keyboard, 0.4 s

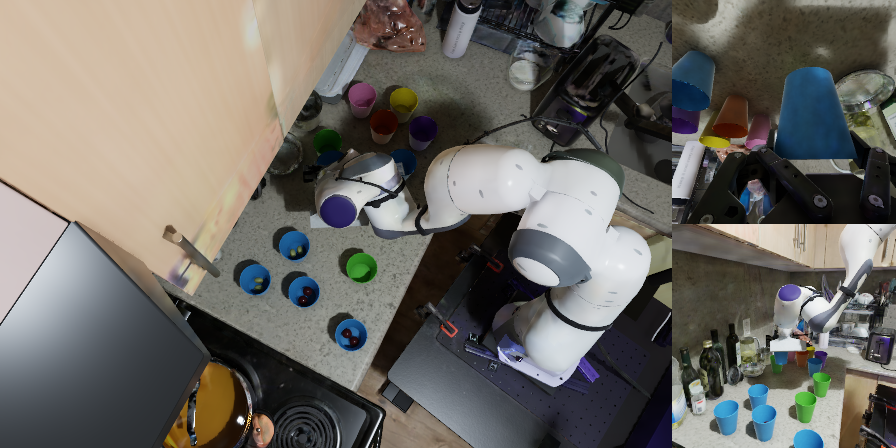R -6 1248 520, -4 80 60, -100 -1 -4, 77. Camera 1424, 0 96 28, 100 0 0

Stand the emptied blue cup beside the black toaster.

> a14 f2 w39 k12 e9 j1 x40
